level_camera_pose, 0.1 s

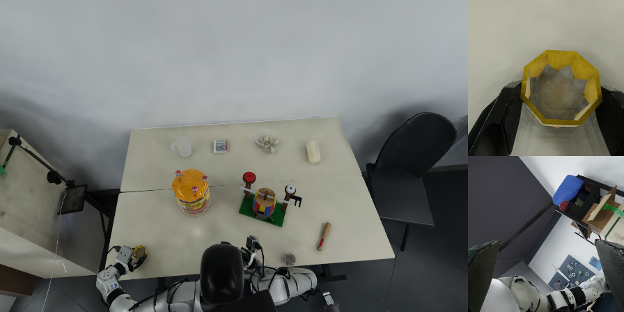R -19 979 267, -67 -68 30, -49 71 51, 75. L -396 1140 286, 40 59 70, 87 -1 -49, 52. Camera 1159, 0 82 57, 100 0 0
R495745317433432530451571551075 L401785321540559570587499451052

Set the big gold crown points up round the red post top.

R495745317433432530451571551076 L404774322545553572585500447010
